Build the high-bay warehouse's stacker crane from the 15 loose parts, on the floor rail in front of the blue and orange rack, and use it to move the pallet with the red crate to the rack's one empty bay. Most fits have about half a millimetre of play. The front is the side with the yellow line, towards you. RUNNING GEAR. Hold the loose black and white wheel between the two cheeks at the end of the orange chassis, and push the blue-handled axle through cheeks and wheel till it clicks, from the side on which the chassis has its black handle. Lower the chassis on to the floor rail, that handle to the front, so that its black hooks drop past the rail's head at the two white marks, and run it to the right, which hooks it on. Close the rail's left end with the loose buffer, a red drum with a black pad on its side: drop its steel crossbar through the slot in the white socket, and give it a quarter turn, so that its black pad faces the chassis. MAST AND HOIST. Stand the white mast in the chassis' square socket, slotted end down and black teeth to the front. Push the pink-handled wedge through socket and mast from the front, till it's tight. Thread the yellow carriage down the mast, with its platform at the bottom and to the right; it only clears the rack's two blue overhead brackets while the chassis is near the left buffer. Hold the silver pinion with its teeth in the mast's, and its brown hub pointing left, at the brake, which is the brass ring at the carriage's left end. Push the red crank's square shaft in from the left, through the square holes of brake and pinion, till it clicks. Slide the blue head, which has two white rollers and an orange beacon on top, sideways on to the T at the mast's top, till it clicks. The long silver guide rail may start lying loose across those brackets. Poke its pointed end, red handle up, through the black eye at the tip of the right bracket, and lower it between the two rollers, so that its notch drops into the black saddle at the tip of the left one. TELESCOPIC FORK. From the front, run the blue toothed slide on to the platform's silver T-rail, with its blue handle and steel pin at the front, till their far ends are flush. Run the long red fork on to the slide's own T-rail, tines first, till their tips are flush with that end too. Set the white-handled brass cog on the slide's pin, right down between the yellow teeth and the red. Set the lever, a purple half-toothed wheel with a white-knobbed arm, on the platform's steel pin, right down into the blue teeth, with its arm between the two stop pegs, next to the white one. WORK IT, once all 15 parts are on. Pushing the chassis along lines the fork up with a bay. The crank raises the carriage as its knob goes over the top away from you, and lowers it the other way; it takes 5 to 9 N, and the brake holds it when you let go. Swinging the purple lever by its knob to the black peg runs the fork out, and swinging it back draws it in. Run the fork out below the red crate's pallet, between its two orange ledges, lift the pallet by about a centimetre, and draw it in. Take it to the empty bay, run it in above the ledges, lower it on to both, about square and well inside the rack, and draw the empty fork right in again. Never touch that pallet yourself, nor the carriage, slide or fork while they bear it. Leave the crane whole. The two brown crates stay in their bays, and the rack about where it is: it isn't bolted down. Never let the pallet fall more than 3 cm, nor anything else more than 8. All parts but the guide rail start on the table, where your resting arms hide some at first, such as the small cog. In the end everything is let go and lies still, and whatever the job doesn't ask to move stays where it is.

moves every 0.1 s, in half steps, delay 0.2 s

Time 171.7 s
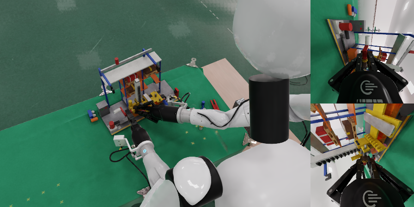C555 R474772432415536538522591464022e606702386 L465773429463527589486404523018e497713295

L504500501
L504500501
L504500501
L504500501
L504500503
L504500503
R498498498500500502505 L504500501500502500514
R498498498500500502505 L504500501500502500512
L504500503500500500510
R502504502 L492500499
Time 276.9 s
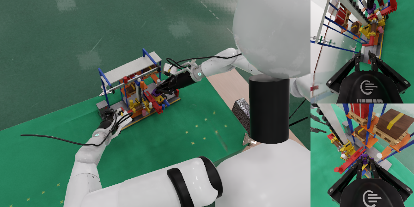C555 R499771459429569515520499598018e608675409 L454770423511558580553565445030e454683294

L490508510498514522500
L491504506499508514500
hold
hold
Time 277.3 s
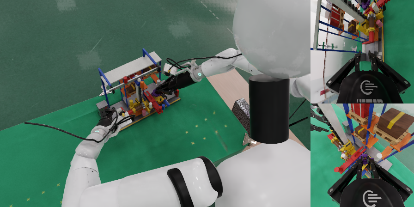C555 R499772459429569515520500598018e607675409 L452771425510561579538571440030e453682297

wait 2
R500502502500498500490
R502506502500496502490
R498506500
R497508493
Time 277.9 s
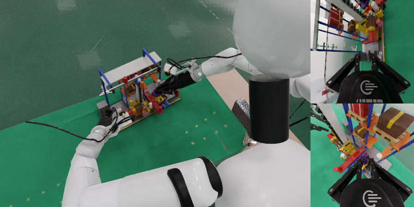C555 R499772459429569515520499598018e607675408 L452771425510561579537571440030e453682297

R497506495
R498506498
R498510500
R498514498
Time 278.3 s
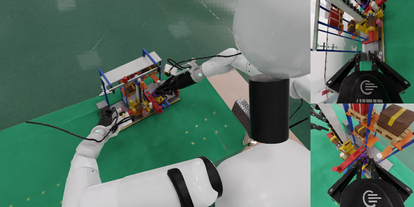C555 R499773459429569514519500598018e605677407 L452771425510561579537571440030e453682297

R500510498
R500508498
R500506500
R500506500
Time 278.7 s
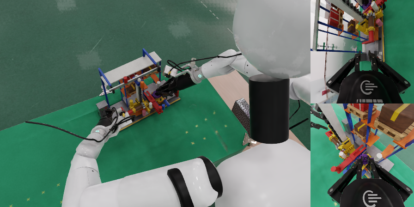C555 R499775459429569514519500598018e603678406 L452771425510561579537571440030e453682297

R500506498
R500510500
R500512500
R498512500
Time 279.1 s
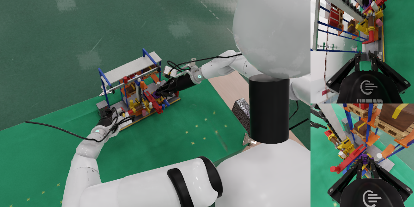C555 R499776459429569514519500598018e602679406 L452771425510561579537571440030e453682297

R500510500
R500506498
R500504498
R500500500
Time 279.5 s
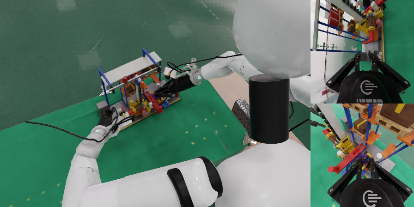C555 R499778459429569514519500598018e599680405 L452771425510561579537571440030e453682297

hold
hold
hold
R500500500500500500514 L508506514503508494500
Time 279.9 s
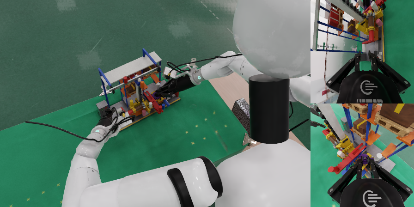C555 R499778459428569514519500598018e598680405 L452771425510561579537571440030e454682298

R500500500500500500508 L515512527508514487500
R500500500500500500506 L518512532507506485500
L521508530502500488500
R519482495 L509504518501500496471
R538464491 L499502506500500498471
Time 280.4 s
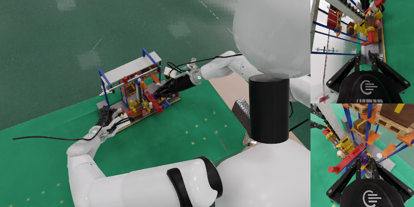C555 R499778459429569514519500598026e600680405 L453775429517558579536571440030e458688305

R559460501506506503506 L500500502500500498481
R562466506507512507506 L500502500500500498485
R563474500506516511500 L507522487502500500485
R564480496506520513500 L511544472504500503485
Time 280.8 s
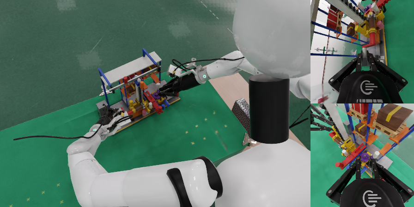C555 R504771457427566516522501598028e616677407 L454775430518558580537571440015e460689308

R552492485504518513500 L516542470504500501490
R541504479504514511500 L519534473502500502490
R527514475502510509500 L518520479504500503490
R521516473502508509500 L518516481505500505490
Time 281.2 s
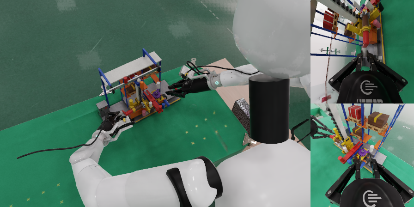C555 R514767456424559527533500594031e634678404 L455779428517554582536575444015e463693306

R517516475502508509500 L520512479506500503490
R515520472501508506500 L522506480506502503490
R514522470501506506500 L523500476507502503490
R511518474503506507500 L523494476507502505490
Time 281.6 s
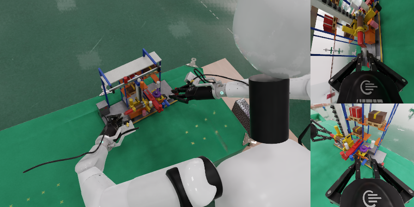C555 R517769451422553533538499592031e641685396 L457780426514551585533578448015e466696300

R510524467501508506500 L523488474509500504490
R503524464499508504500 L521482473511502506490
R497520473499508504500 L521474473511500504490
R493518480500508502500e491510494 L519466475513500507490
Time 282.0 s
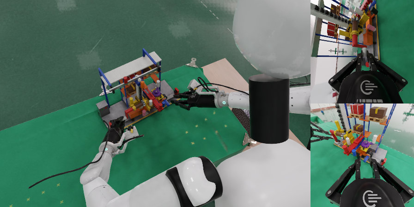C555 R519773446422549538543499590031e643693387 L460779421512546588529583452015e470699292

R491518484498508500500e484500511 L516458479513500507490
R486512487498508500500 L514454480513500505490
R482506497498508500500 L509446485513500507490
R481510490496506497500 L506442491513500505490
